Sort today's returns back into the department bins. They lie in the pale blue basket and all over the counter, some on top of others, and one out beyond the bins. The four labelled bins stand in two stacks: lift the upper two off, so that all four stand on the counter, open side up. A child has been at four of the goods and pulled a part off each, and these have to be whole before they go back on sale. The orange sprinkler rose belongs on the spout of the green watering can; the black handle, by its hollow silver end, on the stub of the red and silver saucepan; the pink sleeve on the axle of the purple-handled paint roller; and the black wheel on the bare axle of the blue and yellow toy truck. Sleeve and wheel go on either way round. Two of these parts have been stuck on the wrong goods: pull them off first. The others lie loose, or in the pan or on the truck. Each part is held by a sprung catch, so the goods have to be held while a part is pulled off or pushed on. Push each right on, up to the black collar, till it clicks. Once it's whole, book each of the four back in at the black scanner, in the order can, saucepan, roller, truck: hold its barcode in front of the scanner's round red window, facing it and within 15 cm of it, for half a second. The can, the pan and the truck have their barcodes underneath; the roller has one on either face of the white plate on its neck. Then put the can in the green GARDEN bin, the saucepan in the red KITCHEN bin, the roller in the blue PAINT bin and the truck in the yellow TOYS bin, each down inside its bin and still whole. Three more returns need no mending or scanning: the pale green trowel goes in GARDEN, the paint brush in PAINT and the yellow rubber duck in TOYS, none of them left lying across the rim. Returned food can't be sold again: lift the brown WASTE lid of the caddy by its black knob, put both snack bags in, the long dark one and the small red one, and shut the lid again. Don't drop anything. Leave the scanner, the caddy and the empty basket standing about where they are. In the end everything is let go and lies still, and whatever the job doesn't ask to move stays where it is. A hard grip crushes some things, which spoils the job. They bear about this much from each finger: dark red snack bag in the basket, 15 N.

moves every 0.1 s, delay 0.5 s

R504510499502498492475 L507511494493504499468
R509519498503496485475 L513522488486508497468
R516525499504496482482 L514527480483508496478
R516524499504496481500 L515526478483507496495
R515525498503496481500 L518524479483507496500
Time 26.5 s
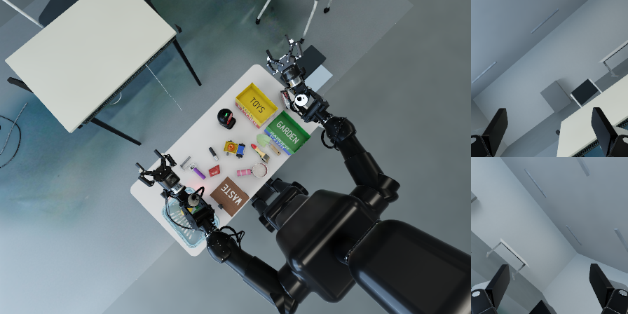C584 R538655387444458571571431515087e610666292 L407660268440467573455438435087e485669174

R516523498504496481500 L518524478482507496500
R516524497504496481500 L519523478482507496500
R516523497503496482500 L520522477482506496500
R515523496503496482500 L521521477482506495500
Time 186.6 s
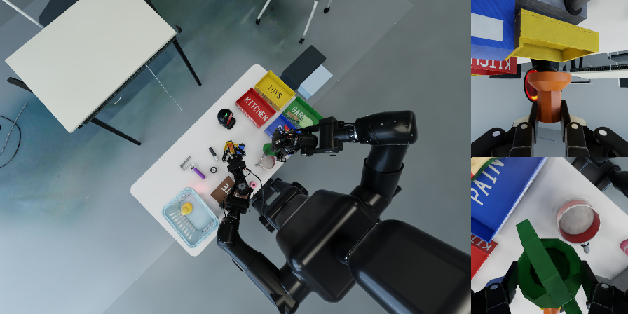C584 R552714282484599503491502400069e600601279 L493730291476542588597500526025e491666187

R473484510505484510490
R474484510505484509490
R475485508505484509490 L503494493501501492490
R475485509505484510490 L507489487503502485490
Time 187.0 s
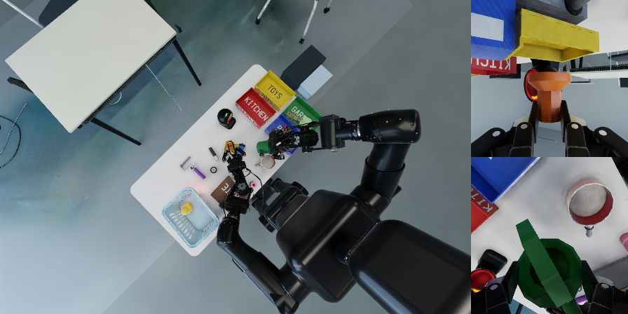C584 R542710285471596504514508401069e602601280 L493729291476542588597500526025e491666187

R476486509505485509490 L506485483503502483490
R476486509505485509490 L507487482501501482490
R476486508505484509490 L510486483501501481490
R477486508505484509490 L512485485500501481490
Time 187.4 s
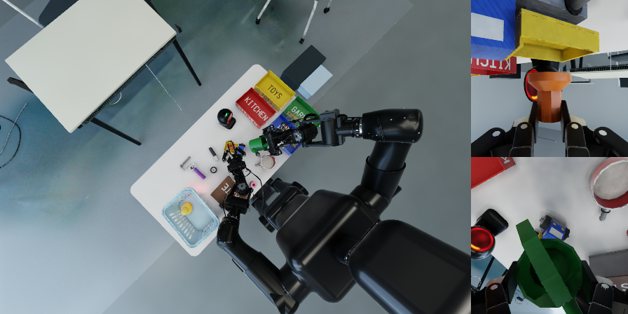C584 R531703289458591502536519408069e603601281 L494729290478542588597498525025e490665186

R477487507505484509490 L514486486499501481490
R477487506505484508490 L515484487500501482490
R478489505506484508490 L517485487499501482490
R478490504506484509490 L517485487499501481490
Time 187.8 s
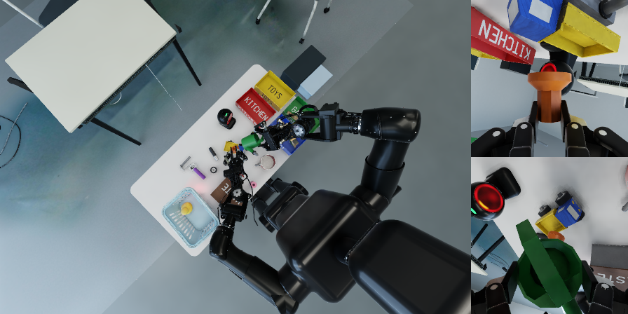C584 R521697291446584497553531421069e603602282 L498722285491543590594473522025e484662178

R480493502506484508490 L518484489499501481490
R480494501506484508490 L517485489498501481490
R481497496506484508490 L518484490499502482490
R482500494506484508490 L517484490499502482490
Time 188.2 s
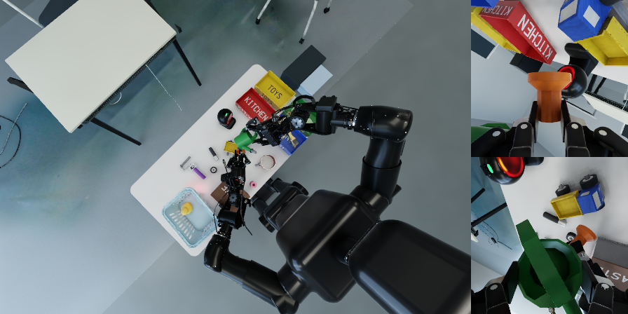C584 R511691293438577488566544439069e601606284 L505715280505543590583449520025e480660171

R484504489506483507490 L518484491498502481490
R485507487507483507490e490521505 L517483491498501481490
R490505490504491504490e497516506 L517483492499501481490
R496502498 L517484493499502481490
